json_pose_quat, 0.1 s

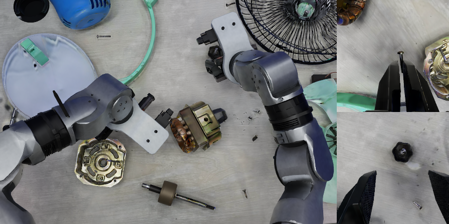R 379 -148 66, 43 15 -89, 31 -95 -1, 56. L 252 34 60, -17 -13 -98, -73 69 3, 3. Camera 134 -21 848, 19 -2 -98, -9 -100 0
{"right": {"position": [0.379, -0.148, 0.066], "rotation": [0.041, -0.961, -0.151, -0.229], "gripper": 0.056}, "left": {"position": [0.252, 0.034, 0.060], "rotation": [0.102, 0.395, -0.912, 0.027], "gripper": 0.003}}

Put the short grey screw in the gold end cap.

{"right": {"gripper": 0.055}, "left": {"position": [0.226, 0.051, 0.066], "rotation": [0.072, 0.486, -0.871, 0.023], "gripper": 0.000}}
